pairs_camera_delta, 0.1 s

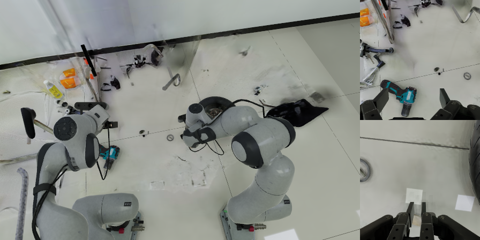R 65 121 1333, -2 50 86, 93 -31 20, 16. L -346 19 967, -2 -2 100, 100 -1 2, 87. Camera 1256, 2 -48 -88

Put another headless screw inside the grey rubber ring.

R: position x=+13 y=+7 z=-4 rotation rx=+1.2 ry=+4.2 rz=+7.7 grip=-1 | L: grip=+1
